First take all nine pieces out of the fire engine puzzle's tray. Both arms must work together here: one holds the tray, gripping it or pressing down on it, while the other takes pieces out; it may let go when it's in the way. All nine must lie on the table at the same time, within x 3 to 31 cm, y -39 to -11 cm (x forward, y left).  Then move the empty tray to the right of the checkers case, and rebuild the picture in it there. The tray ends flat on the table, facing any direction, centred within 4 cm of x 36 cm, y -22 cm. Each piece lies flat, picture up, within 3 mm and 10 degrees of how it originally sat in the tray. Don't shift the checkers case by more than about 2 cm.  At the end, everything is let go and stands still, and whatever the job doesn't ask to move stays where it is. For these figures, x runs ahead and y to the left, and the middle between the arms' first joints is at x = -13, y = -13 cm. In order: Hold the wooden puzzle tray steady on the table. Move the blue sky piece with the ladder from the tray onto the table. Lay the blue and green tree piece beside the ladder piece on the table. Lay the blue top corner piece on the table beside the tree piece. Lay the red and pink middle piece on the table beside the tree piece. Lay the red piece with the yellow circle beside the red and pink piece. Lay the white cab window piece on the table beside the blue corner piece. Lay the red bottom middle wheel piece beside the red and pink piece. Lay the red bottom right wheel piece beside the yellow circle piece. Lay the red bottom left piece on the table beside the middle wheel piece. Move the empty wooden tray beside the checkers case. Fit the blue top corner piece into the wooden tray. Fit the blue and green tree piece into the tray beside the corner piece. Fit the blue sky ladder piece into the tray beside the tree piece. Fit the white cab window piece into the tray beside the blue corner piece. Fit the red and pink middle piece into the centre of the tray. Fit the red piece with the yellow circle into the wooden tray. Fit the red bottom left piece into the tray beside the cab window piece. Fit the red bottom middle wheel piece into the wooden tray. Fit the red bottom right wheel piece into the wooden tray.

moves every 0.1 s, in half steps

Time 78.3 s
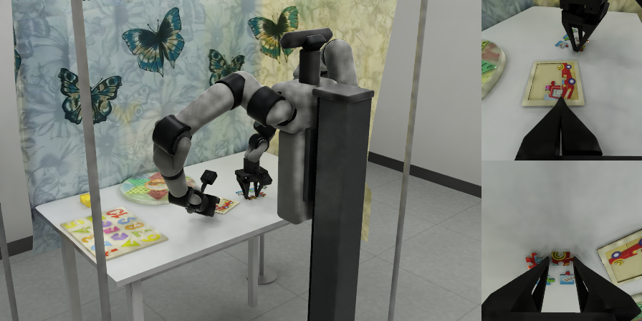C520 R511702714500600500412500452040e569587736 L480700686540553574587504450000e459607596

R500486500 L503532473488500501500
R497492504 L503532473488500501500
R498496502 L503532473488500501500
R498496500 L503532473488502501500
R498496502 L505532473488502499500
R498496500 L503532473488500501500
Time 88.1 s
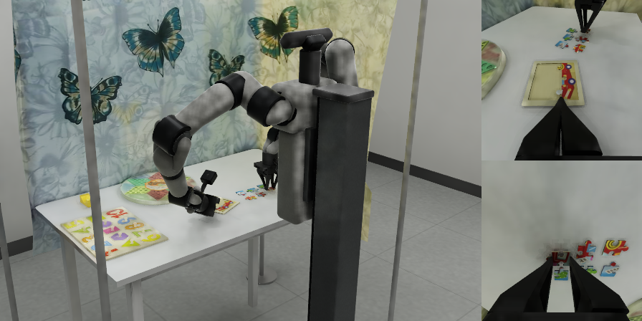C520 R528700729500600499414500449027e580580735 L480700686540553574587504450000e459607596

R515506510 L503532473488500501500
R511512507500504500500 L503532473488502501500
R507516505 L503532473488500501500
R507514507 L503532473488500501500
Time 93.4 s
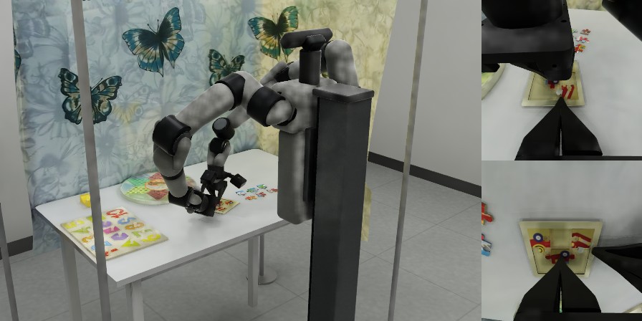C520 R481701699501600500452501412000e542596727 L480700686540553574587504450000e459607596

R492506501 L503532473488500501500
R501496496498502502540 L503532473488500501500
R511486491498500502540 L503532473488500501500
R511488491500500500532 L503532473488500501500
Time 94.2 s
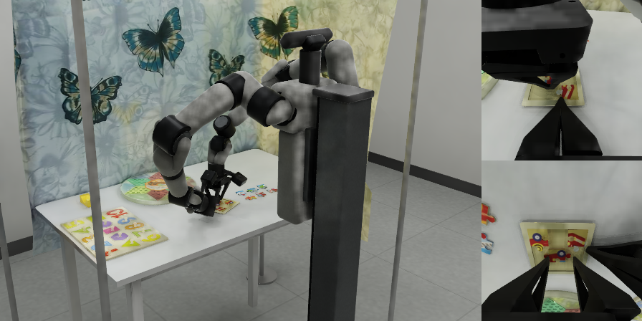C520 R481699697499600500453499412040e543594727 L480700686540553574587504450000e459607596

R504506501 L503532473488500501500
R504504500 L503532473488500499500
L503532473488500499500
L503532473488500501500
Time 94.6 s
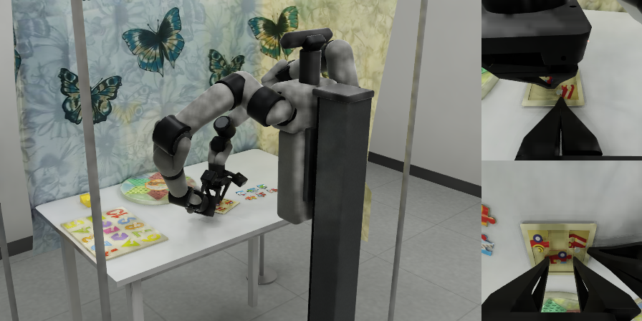C520 R481700698500600500452500412040e543595727 L480700686540553574587504450000e459607596

L503532473488500501500
L503532473488500501500
R500508504502498500500 L503532473488502501500
R499516504504494500500 L505532473488502499500
R498512502502494500500 L503532473488500501500
R498510496 L503532473488500501500
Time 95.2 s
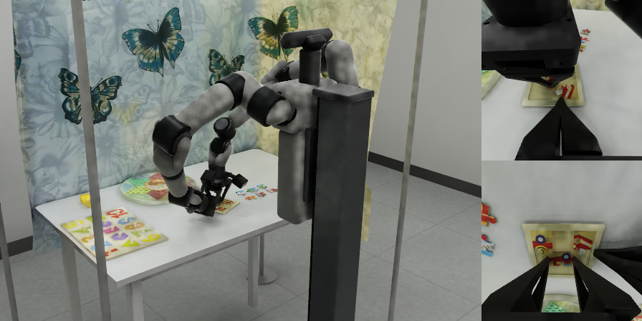C520 R482701699500600501452501412040e542595727 L480700686540553574587504450000e459607596

R497510492 L503532473488500501500
R498508496 L503532473488500501500
R498504496 L503532473488502501500
R498504496500498500482 L503532473488502501500
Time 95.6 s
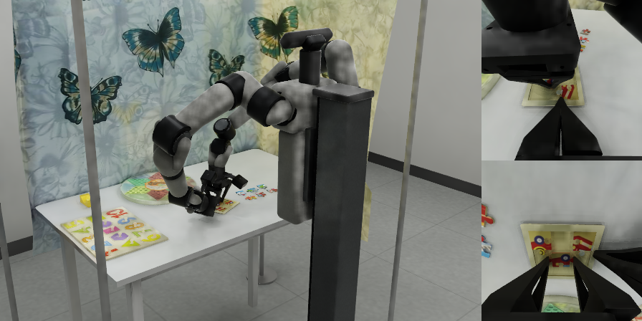C520 R481702699500600501453501412036e542596727 L480700686540553574587504450000e459607596

R498504496500498500482 L503532473488500501500
R500504498502498500490 L503532473488500501500
R500504498502498500495 L503532473488500501500
R501504496500498500495 L503532473488500501500
R502504498500498500495 L503532473488502501500
R502492498500498500505 L505532473488502499500
R502480498 L503532473488500501500
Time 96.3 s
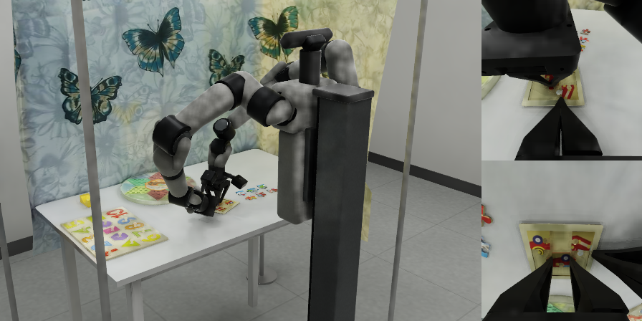C520 R481702698500600501453500412027e542596727 L480700686540553574587504450000e459607596

R500482498 L503532473488500501500
R498490500 L503532473488500501500
R498496502 L503532473488502501500
R498494502 L505532473488502499500
R498494500 L503532473488500501500
R500496500 L503532473488500501500
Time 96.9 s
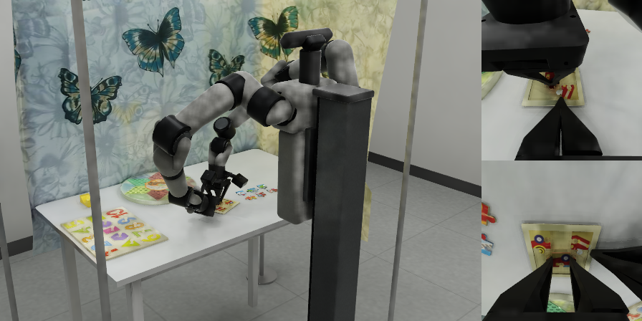C520 R482701698500600501454501411027e542595727 L480700686540553574587504450000e459607596

L503532473488500501500
L503532473488502501500
L503532473488500501500
L503532473488500501500
R513492504500506500500 L503532473488502499500
R529488508500512500500 L503532473488502499500
R549494522500520500500 L503532473488500501500
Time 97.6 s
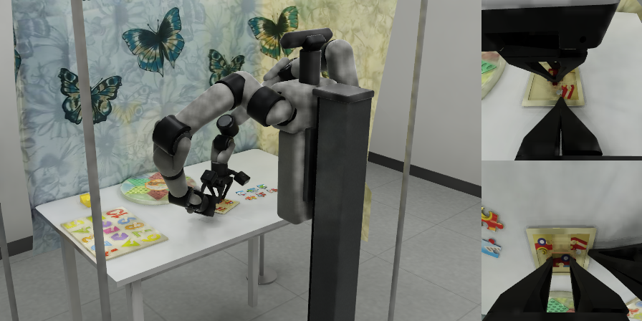C520 R485698698499600500450500414028e546592729 L480700686540553574587504450000e459607596

R568504530502524500500 L503532473488500501500
R566506528502522500500 L503532473488500501500
R563504524500520500500 L503534473488500499500
R563502524500524500500 L503532473488500499500
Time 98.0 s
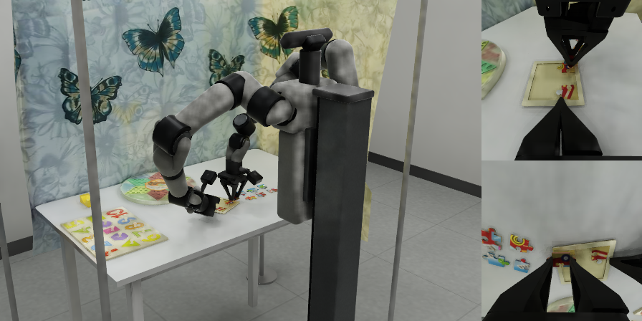C520 R498698703500600501437500422028e556588733 L480700686540553574587504450000e459607596

R563506522500522500500 L503532473488500501500
R561506523500522502500 L503532473488500501500
R563504522498522502500 L503532473488502501500
R561506521498520500500 L503532473488502501500
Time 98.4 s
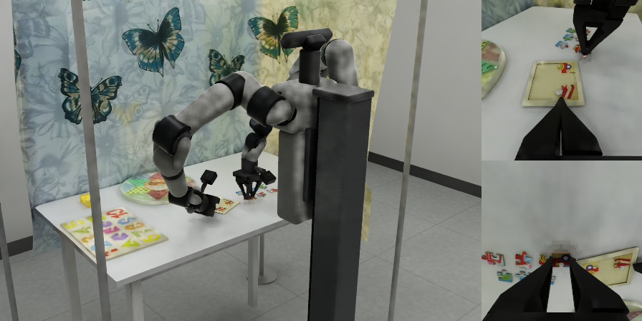C520 R511699706500600500427500432028e566585735 L480700686540553574587504450000e459607596

R558506525500522500500 L503532473488500501500
R553504520500520502500 L503532473488500501500
R555506517500518502500 L503532473488502501500
R538506513500514502500 L503532473488502501500
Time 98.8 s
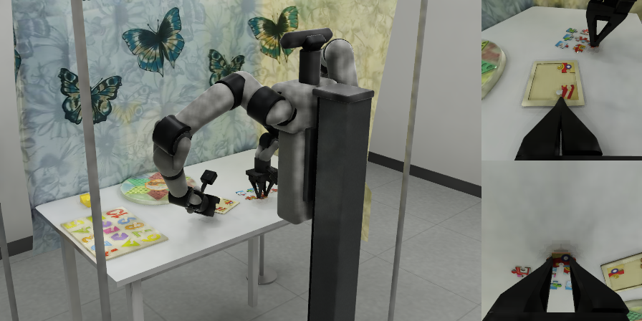C520 R521700710500600499418500442027e575583736 L480700686540553574587504450000e459607596

R528506511500510502500 L503532473488500501500
R523508509500510502500 L503532473488500501500
R527510507500508500500 L503534473488500501500
R521508505500506500500 L503532473488502501500
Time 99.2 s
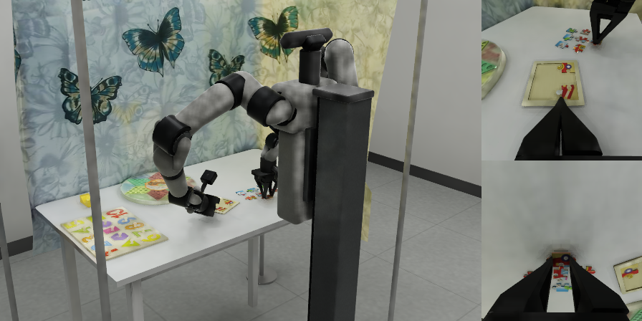C520 R525701712500600499415499448027e578583736 L480700686540553574587504450000e459607596

R516506502500506502500 L503532473488502501500
R514508502e523510503 L503532473488500501500
R515508504500504500500e523512503 L503532473488500501500
R512512503498506500500 L503532473488502501500
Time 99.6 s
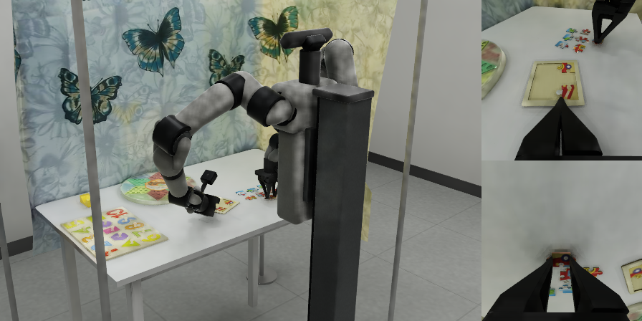C520 R528701713499600500413499451027e582583736 L480700686540553574587504450000e459607596

R504512501 L505532473488502501500
R502510500 L503532473488500501500
R498508500502502502514 L503532473488500501500
R496506500502502502514 L503534473488500501500
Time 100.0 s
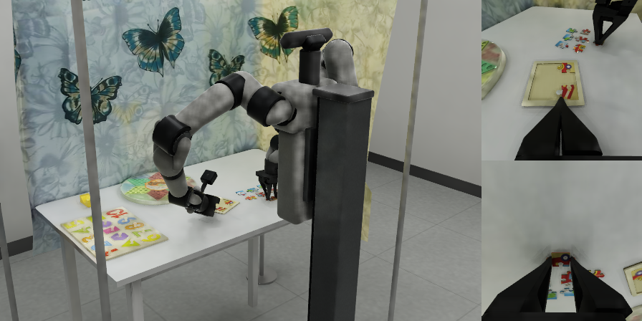C520 R529702712499600499412498452035e582584736 L480700686540553574587504450000e459607596

R498506502500500500510 L503532473488502501500
R502506502 L505532473488502499500
R500506504 L503532473488500501500
R502506504 L503532473488500501500
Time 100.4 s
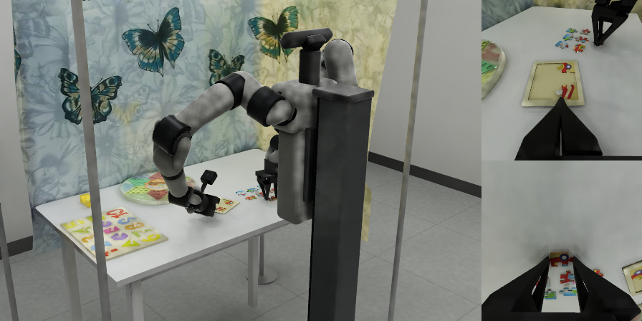C520 R528702712499600499412498452040e582584736 L480700686540553574587504450000e459607596

R502504504 L503532473488500501500
R502504504 L505532473488502499500
R502504504 L503532473488500501500
R502506504 L503532473488500501500
R500504504 L505532473488502501500
R501504506 L505534473488500499500
R502506504 L503534473488500501500
R502506504 L503532473488500501500
R502506504 L503532473488500501500
R502494504 L503532473488500501500
R502484504 L505532473488502499500
R481480496502488500500 L503532473488502501500
R462480487502478500500 L503532473488500501500
R437488476500472502460 L501532474488500501500
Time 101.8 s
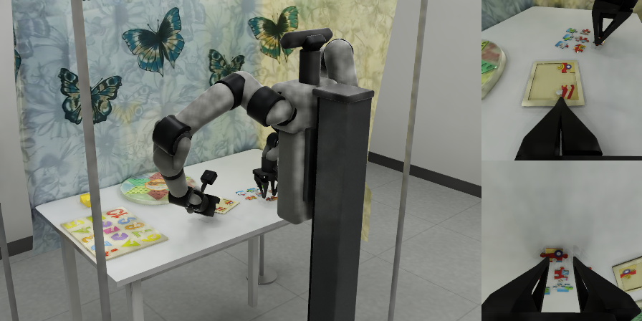C520 R524700710499600499417499445032e579583736 L480700686540553574587504450000e459607596

R427494477500472502460 L503534473488500501500
R427500479502472500475 L503534473488500501500
R453500480500482500500 L503532473488500501500
R455502475498482498500 L503532473488500501500
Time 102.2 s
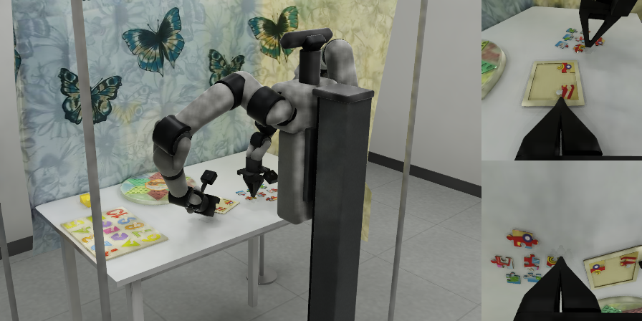C520 R512699707499600499426499433000e569586736 L480700686540553574587504450000e459607596

R445504477500476498500 L503534473488500501500
R422500471500474502500 L503532473488500501500
R452500472500480500500 L503532473488502499500
R459504479500480500500 L503534473488502501500
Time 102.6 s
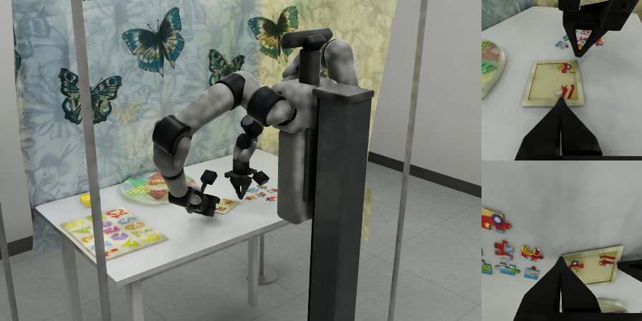C520 R501699703499600499437499423000e559589734 L480700686540553574587504450000e459607596

R453506482500478500500 L503532473488500501500
R445504481500480500500 L503532473488500501500
R465506478500478500500 L503532473488500501500
R484512488500478500500 L503534473488500501500
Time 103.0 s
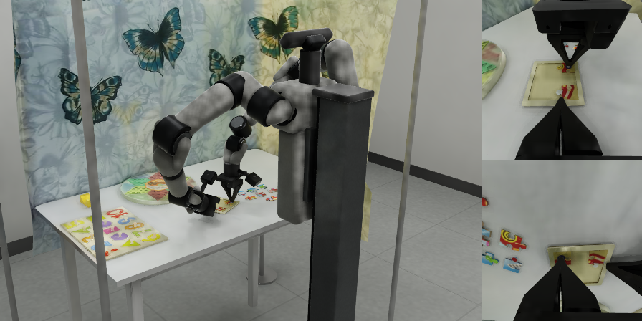C520 R494701701500600500448500415000e552592732 L480700686540553574587504450000e459607596

R493512493500488500500 L503532473488500501500
R495510495 L503532473488500499500
R492506487 L503532473488500499500
R490504481 L503532473488500501500
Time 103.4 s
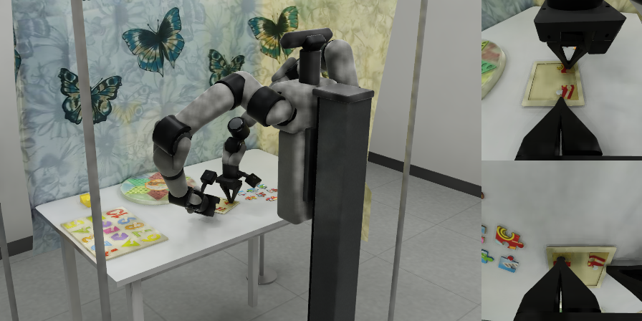C520 R493701701500600501451501413000e551593732 L480700686540553574587503450000e459607596

R487504475 L503532473488500501500
R487504473 L503532473488502501500
R489504477 L503532473488502501500
R494504483 L503532473488500501500
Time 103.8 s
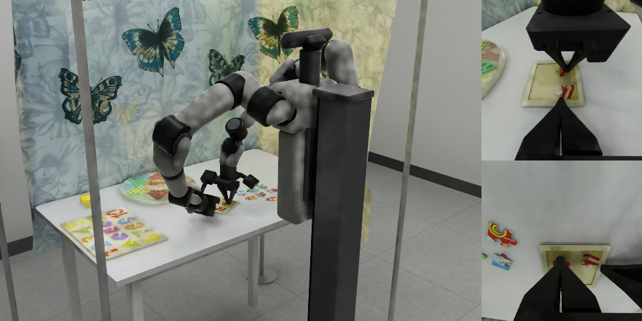C520 R491701699500600502452501413000e549594731 L480700686540553574587503450000e459607596

R494504485 L503532473488500501500
R496496486496500500540 L503532473488502501500
R496486486496500500540 L503532473488502501500
R501488488498500500532 L503532473488500501500
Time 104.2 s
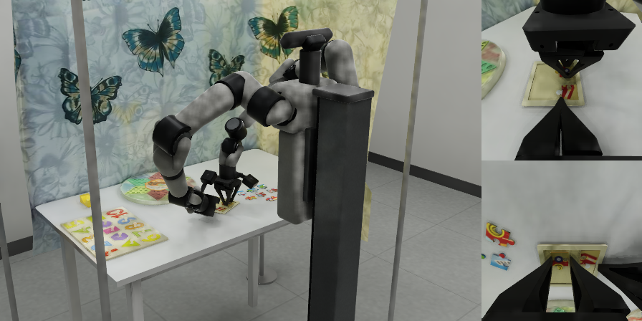C520 R491701698500600501451500413034e549594731 L480700686540553574587503450000e459607596

R499492490498498500512 L503532473488500501500
R498494498 L503532473488502501500
R498496500 L503532473488502501500
R498496498 L503532473488500501500
R498496498 L503532473488500501500
R498496500 L503532473488502501500
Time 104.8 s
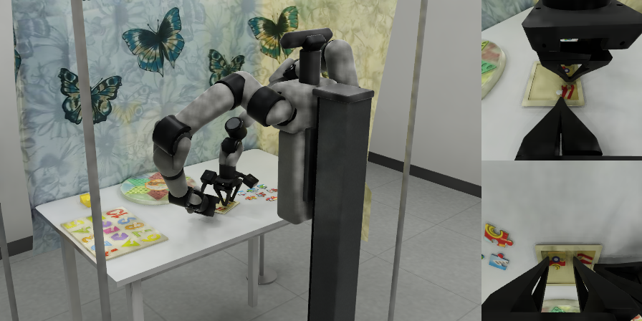C520 R490700697500600500452500412040e549594731 L480700686540553574587504450000e459607596

L503534473488502501500
L503532473488500501500
L503532473488500501500
R499500504502502498500 L503532473488500501500
R497500506 L503532473488500501500
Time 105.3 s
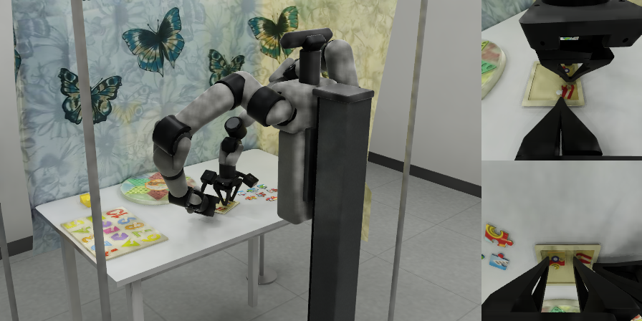C520 R491700697500600500451500413040e549593731 L480700686540553574587504450000e459607596

R497508506 L503532473488502501500
R499518504 L503532473488502501500
R498518498 L503532473488500501500
R501518494 L503532473488500501500
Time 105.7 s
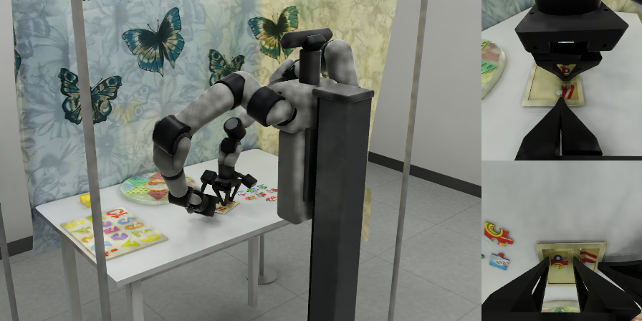C520 R490701698501600500450500413040e549594731 L480700686540553574587504450000e459607596

R500512496 L503532473488502501500
R500508498 L503532473488502501500
R502506498502498500482 L503532473488500501500
R502506498502498500482 L503532473488500501500
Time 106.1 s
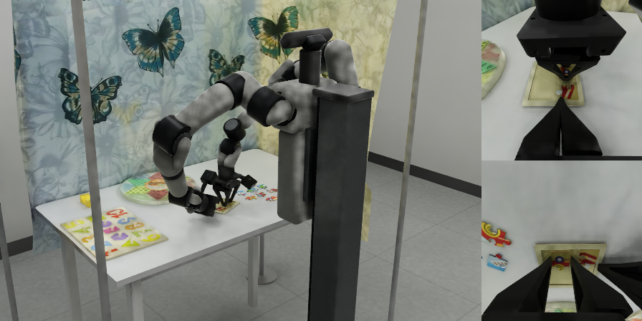C520 R490702698501600500450501413029e548595730 L480700686540553574587504450000e459607596

R502506498502498500491 L503532473488500501500
R502506498502498500495 L503532473488502501500
R504506500502500500495 L503532473488502501500
R504506500500500500495 L503532473488500501500
R504492500500500500505 L503532473488500501500
R504482500 L503532473488500501500
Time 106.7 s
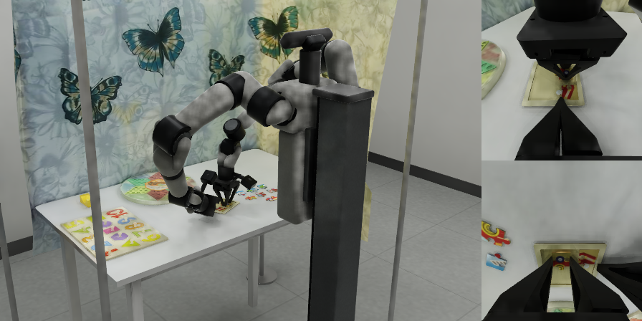C520 R489701698500600501451501413027e548595730 L480700686540553574587504450000e459607596

R504484500 L503532473488500501500
R502492502 L503532473488502499500
R502498504 L505532473488502499500
R502498502 L503532473488500501500
R502498502 L503534473488500501500
R502498502 L503532473488500501500
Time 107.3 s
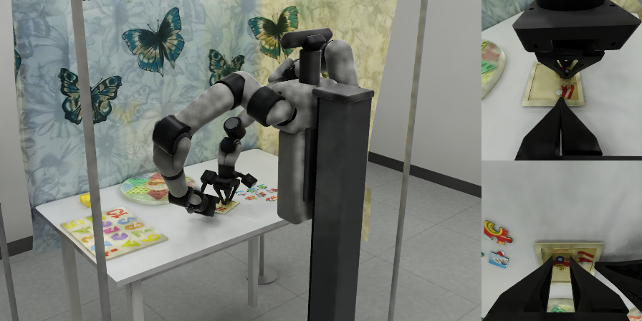C520 R490700698500600501451501413027e549594730 L480700686540553574587504450000e459607596

L503532473488500501500
L503532473488500501500
L503532473488502501500
R515494504500512500500 L503532473488502499500
R529488507500522500500 L503532473488500501500
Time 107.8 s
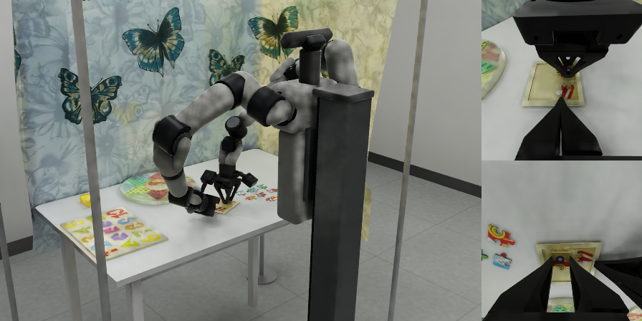C520 R491699697500600500447500415027e551593731 L480700686540553574587504450000e459607596

R554492515500526500500 L503532473488500501500
R571500521500530500500 L503532473488500501500
R567504520500526498500 L505532473488502499500
R561502519500526500500 L503532473488502501500
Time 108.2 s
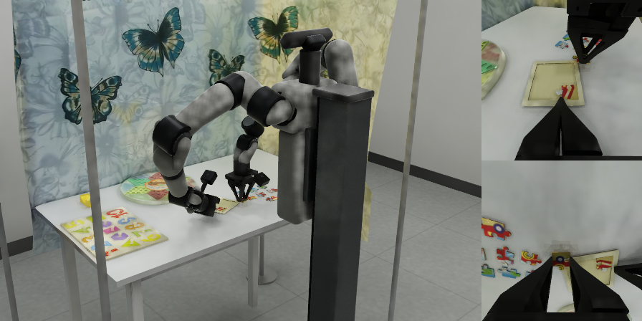C520 R504699701500600501432501427027e561589735 L480700686540553574587504450000e459607596

R559502517500526502500 L503532473488500501500
R562504515498524500500 L503532473488500501500
R533504510500514500500 L503534473488500501500
R521504507500514502500 L503532473488500501500
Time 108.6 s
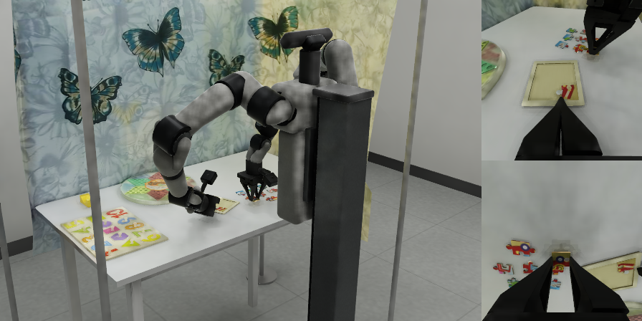C520 R513699703501600501423501437027e569587736 L480700686540553574587504450000e459607596

R523508503498516502500 L503534473488502501500
R535512504498516500500 L503532473488500501500
R527510505500512500500 L503532473488500501500
R516506498498508500500 L503532473488500499500
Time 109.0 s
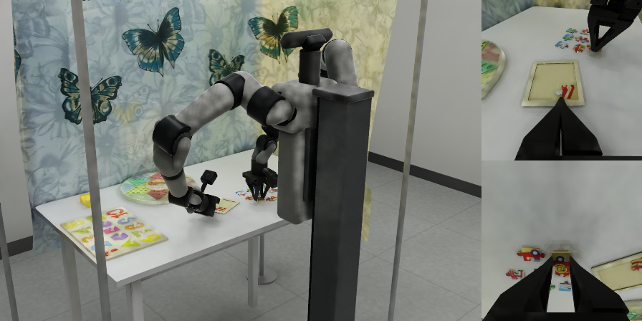C520 R518700705500600502417501445027e573587737 L480700686540553574587504450000e459607596

R508510497498512502500 L503532473488500499500
R506514497498516502500 L503532473488500501500
R507512493496510500500 L503532473488500501500
R505508491496504500514 L503532473488502501500
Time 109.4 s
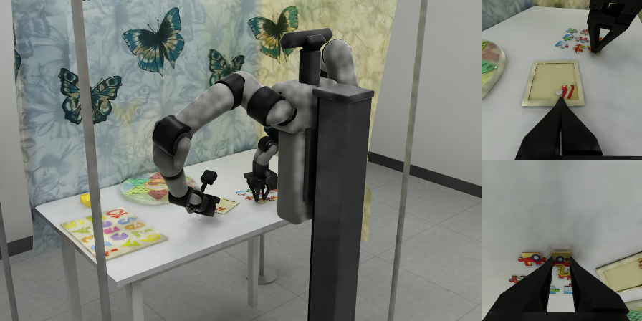C520 R518701705499600501413500451029e574588737 L480700686540553574587504450000e459607596

R501504496498502500514 L505532473488502499500
R501504496498500500510 L503532473488500501500
R500504496 L503532473488500501500
R500504496 L503532473488500501500
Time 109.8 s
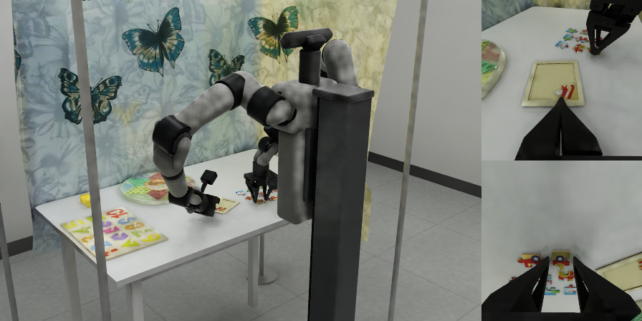C520 R518702705499600500413500452040e574588737 L480700686540553574587504450000e459607596

L503532473488500501500
L503532473488502501500
R500492500 L503532473488502501500
R500482500 L503532473488500501500
R500486500 L503532473488500501500
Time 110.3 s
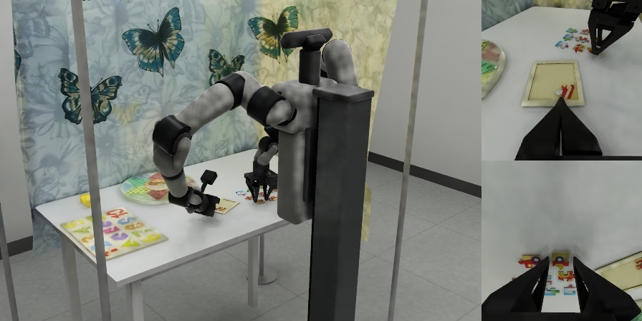C520 R519701704499600500412499452040e574588737 L480700686540553574587504450000e459607596

R500492502 L503534473488500499500
R500496502 L503532473488500499500
R500496502 L503532473488500501500
R500496502 L503532473488500501500
R500496502 L503532473488502501500
L505534473488502501500
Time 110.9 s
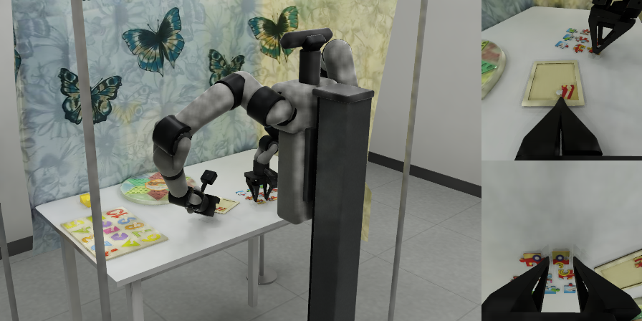C520 R519700704499600500412499452040e574587737 L480700686540553574587504450000e459607596

L503532473488500501500
L503532473488500501500
R483494490500490500500 L503532473488500499500
R464488482498478502500 L503532473488500499500
R436490474497472506460 L503532473488500501500
R427498477499474506460 L503532473488500501500
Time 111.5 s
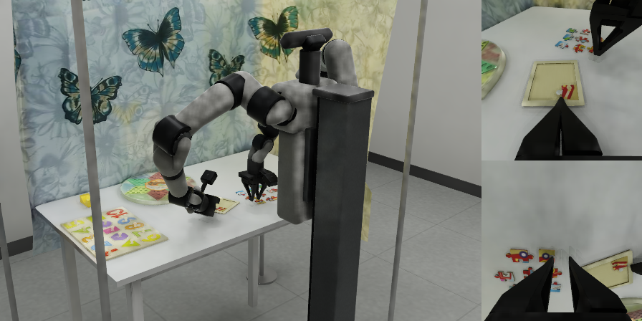C520 R512698700498600496420496441015e569588736 L480700686540553574587504450000e459607596

R426504473499474506475 L503532473488502499500
R427506465497472506495 L503532473488502499500
R429506464497472504500 L503532473488500501500
R427506465497472504500 L503532473488500501500
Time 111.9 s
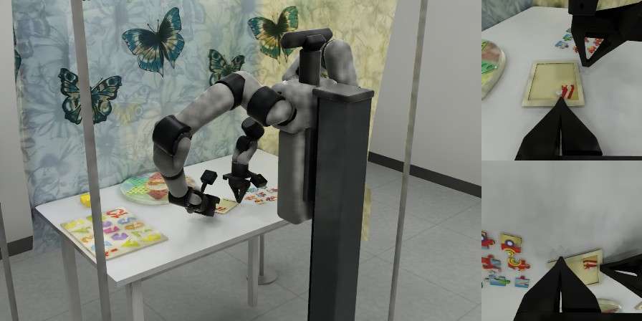C520 R498698694496600493432493427000e559592734 L480700686540553574587504450000e459607596

R427508465497470506500 L503532473488500501500
R429510462497470506500 L503532473488500501500
R450508474497480504500 L503532473488500501500
R470508482497484504500 L503534473488502501500
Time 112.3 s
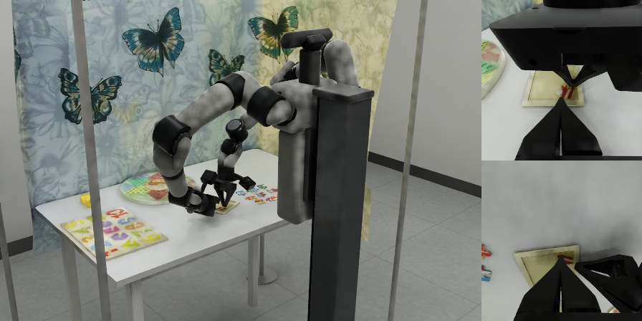C520 R488700689495599491445490417000e550596731 L480700686540553574587504450000e459607596

R483512490497482504500 L503532473488502501500
R488514497499488504500 L503532473488500501500
R489510495 L503532473488500501500
R497508504504500500500 L503534473488500501500
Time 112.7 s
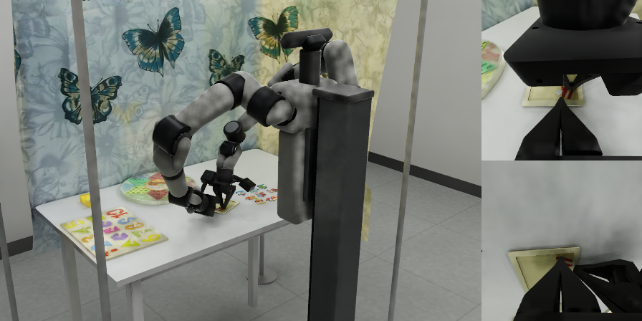C520 R487701689495599490452488413000e548597730 L480700686540553574587504450000e459607596

R502506516508500497500 L503532473488500501500
R505506522510500497500 L503532473488500499500
R508506531513500494500 L503532473488500499500
R513508537515500492500e493486495 L503532473488500501500
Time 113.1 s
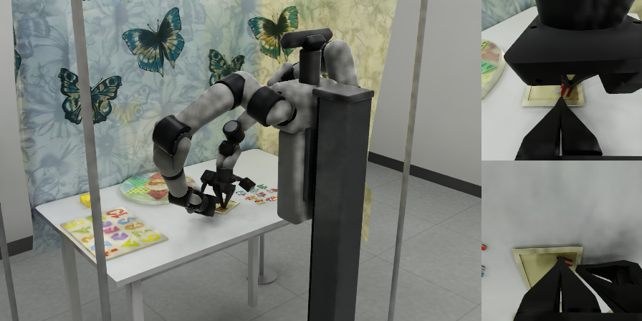C520 R487701691497600494452493412000e547597730 L480700686540553574587504450000e459607596

R515510540515500492500 L503532473488500501500
R514510531509502495500 L503532473488502501500
R511510523506502497500 L503532473488502501500
R502498504504502498540 L503532473488500501500
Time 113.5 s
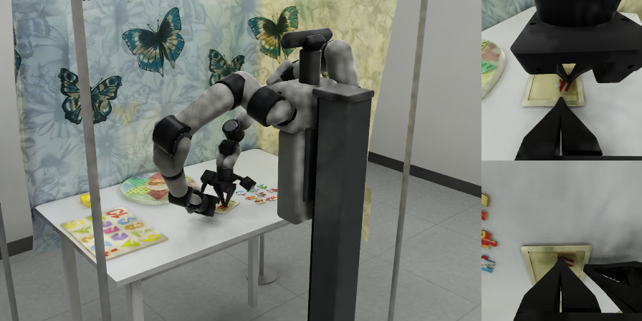C520 R488701693499600498452497412004e547595730 L480700686540553574587504450000e459607596

R494486487504502498540 L503532473488500501500
R494488487504500500532 L503532473488502501500
R491494489500498502512 L503532473488502501500
R494500497 L503532473488500501500
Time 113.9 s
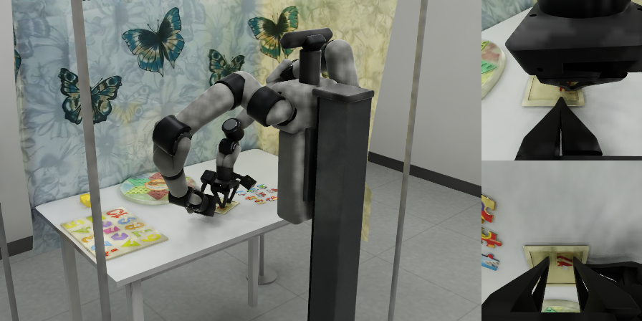C520 R489700692500600499452500412040e546594729 L480700686540553574587504450000e459607596

R494500499 L503532473488500501500
R494500499 L503532473488502501500
R494500499 L503532473488502501500
R494500499 L503532473488500501500
R496500499 L503532473488500501500
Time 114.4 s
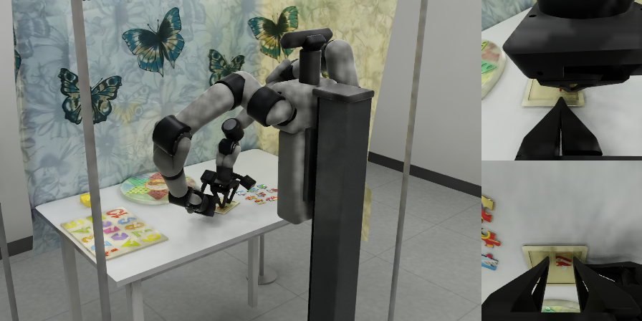C520 R488700692500600499452499412040e546594729 L480700686540553574587504450000e459607596

R496500502 L503532473488502501500
L503532473488502501500
L503532473488500501500
L503532473488500501500
L503532473488502501500
R493500495502500500500 L503532473488502501500
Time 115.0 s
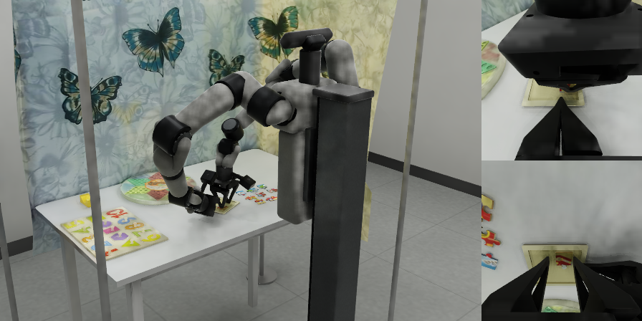C520 R488700692500600500452500412040e546594729 L480700686540553574587504450000e459607596

R489500489504498498500 L503532473488500501500
R489508491 L503532473488500501500
R497516494 L503534473488500501500
R504520498 L503532473488502501500
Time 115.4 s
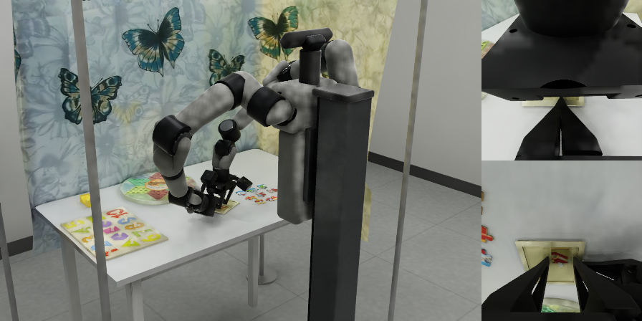C520 R485701691501600501452501412040e544595728 L480700686540553574587504450000e459607596

R505516495 L503532473488502501500
R505510495 L503532473488500501500
R505508493 L503532473488500501500
R505506493500498500482 L503532473488502501500
